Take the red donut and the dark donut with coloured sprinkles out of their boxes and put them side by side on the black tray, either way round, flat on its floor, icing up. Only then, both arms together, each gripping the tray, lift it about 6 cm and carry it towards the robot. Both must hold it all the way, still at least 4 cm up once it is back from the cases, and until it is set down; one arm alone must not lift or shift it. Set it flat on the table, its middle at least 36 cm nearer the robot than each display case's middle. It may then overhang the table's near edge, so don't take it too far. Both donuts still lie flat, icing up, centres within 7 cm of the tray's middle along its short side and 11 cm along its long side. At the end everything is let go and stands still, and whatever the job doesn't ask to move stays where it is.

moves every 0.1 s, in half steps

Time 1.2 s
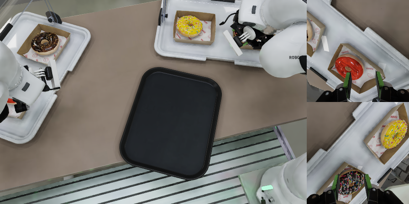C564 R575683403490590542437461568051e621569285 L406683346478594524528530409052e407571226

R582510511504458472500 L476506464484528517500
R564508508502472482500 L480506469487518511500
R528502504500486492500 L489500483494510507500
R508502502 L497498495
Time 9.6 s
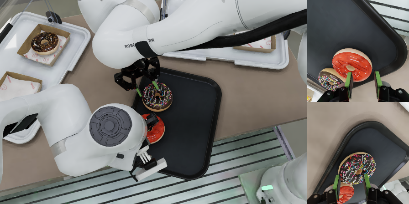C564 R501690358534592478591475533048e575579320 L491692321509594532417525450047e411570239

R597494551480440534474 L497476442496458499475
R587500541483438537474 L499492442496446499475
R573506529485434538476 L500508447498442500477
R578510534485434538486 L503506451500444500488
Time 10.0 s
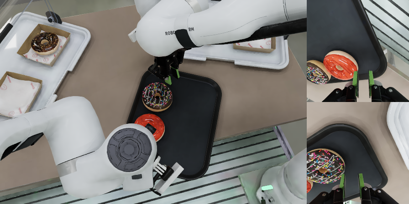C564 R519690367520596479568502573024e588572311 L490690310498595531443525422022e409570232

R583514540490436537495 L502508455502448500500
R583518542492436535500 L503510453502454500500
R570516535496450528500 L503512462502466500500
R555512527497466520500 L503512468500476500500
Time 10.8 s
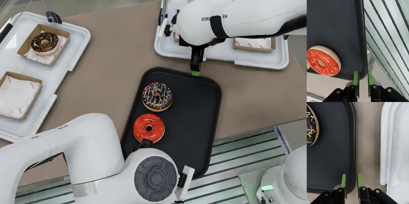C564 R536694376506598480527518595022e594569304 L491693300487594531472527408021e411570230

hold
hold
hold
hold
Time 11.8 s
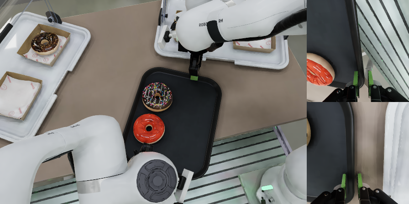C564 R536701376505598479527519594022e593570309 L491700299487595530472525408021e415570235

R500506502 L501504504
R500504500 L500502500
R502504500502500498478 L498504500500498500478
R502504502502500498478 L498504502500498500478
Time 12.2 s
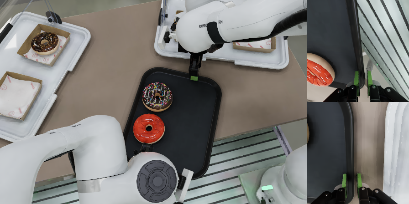C564 R536701376505598479527518594016e593570309 L491700300487594530472526408014e416570235

R500502502502500498479 L500502500500500500481
R502504502500500500488 L500502498500500500490
R500504500500500500490 L500502498500502500490
R500504500500500500490 L500502498500502500490
R500504500500502500490
R500504500
R500504500
R500504500
R500504500
R500504500
R500496500 L500494498
R500486500 L500484498
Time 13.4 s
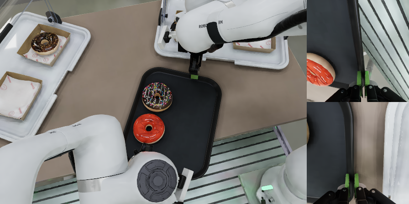C564 R536701376506598479527518594010e593570308 L491700300487594530472526408010e415570234

R500460500 L500458498
R500436502 L500436498
R507426489502504500490 L499426494500504500490
R516436477500508500490 L495434487500508500490
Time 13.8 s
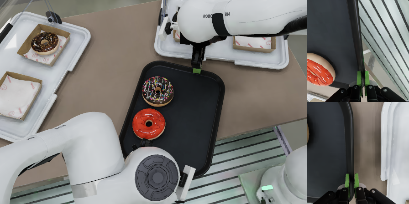C564 R537690374505598479529518594010e595569300 L491689299487594531470526408010e409571227

R527462455500514500490 L493460476498514500490
R532482442500516500490 L491480469498516498490
R536498432502518500490 L489498467498518498490
R534498434504520501490 L488498471500518498490
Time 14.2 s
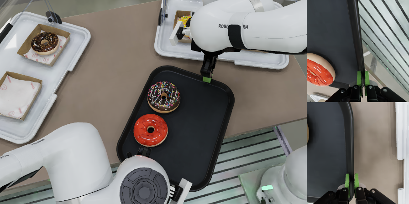C564 R544686363503598478540519590010e600568286 L489686293491594532460526412010e402572221

R533496436502520500490 L490496471500518498490
R534498434502518500490 L495496470500518498490
R528498443502514500490 L497496470500514498490
R522498450502512500490 L500496473500512498490
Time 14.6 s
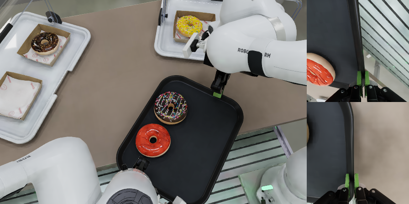C564 R550686350501598479550518585010e606570270 L487686287495594533450526418010e396574217

R510498474 L499498485
R501502494 L501500496
R499512506 L502512502
R499522506 L502522500
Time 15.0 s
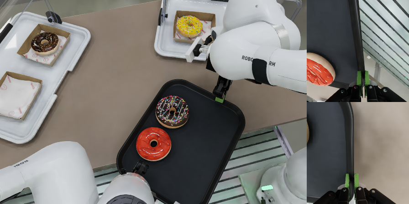C564 R552688348500598478552518584010e607571268 L487687286496594533449526418009e396574217

R499538504 L502538500
R497548503 L502548500
R499550504 L502550500
R499544506 L502546502
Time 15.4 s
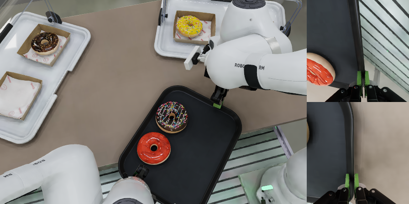C564 R552697347500598478552518584010e605569274 L487697286496594533449526418009e401572221

R497528505 L502528502
R497518505 L502518500
R499508504 L502508500
R499506504 L502506500
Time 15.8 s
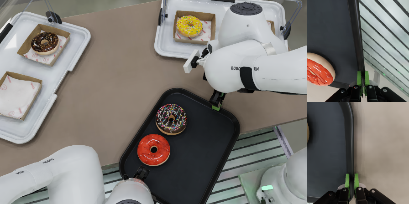C564 R552701348500598478551518584010e603569277 L487700286496594533449526418009e405571223

R499504504
R497502503
R497502503
R497502503
R497502503
R497502503
R497502503
R497502503
R497500503502500500514 L502500500500500500514
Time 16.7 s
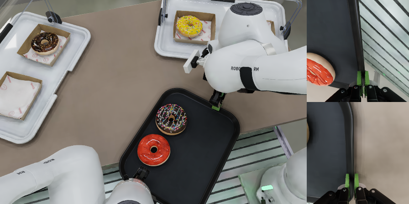C564 R552701348500598479551518584010e603569277 L487700286496594533449526418009e405571223

R497498503502500500510 L502498500500500500510
R499496504502500500510 L502496500500500500510
R500496500 L500494502
R500486500 L498484502
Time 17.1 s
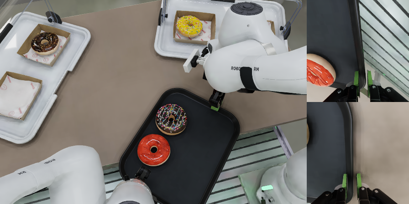C564 R551701348500598479551518584019e604569276 L488700286496594533448527419019e404572223

R500478500 L498476502
R500454498500500500514 L498450502500498500514
R502436498500500500514 L496434499498498500514
R502434498500500500518 L496432499498500502518
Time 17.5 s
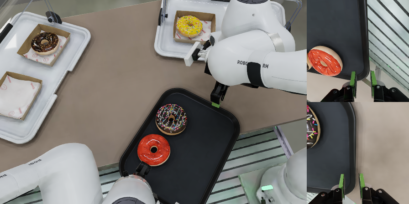C564 R551691348499598479551518584032e606570270 L488691287496594533449527419032e399573219

R502444498500500498510 L495444497498500502508
R502476498498500498506 L496474499500498500506
R502492500 L496490499
L497500497
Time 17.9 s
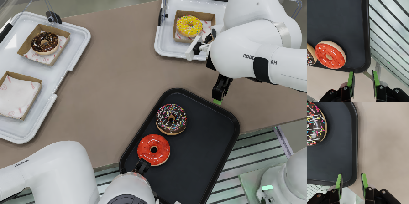C564 R551686348500598479552518584040e608571267 L488686286496594533449527418040e395574217

hold
hold
hold
hold
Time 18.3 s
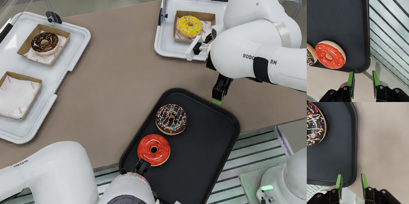C564 R551686348500598479552518584040e608571267 L488686286496594533449527418040e395574217

hold
hold
hold
hold
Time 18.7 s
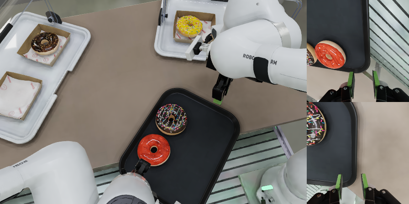C564 R551686348500598479552518584040e608571267 L487686286496594533449527418040e395574217

hold
hold
hold
hold
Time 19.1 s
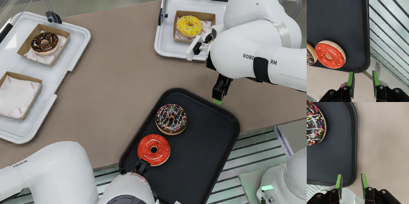C564 R551686348500598479552518584040e608571267 L487685286496594533449527418040e395574217

hold
hold
hold
hold
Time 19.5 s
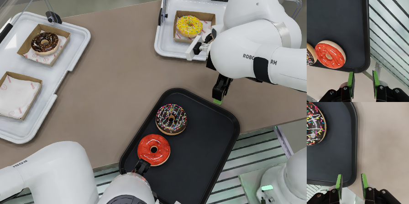C564 R551686348500598479552518584040e608571267 L487685286496594533449527418040e395574217

done
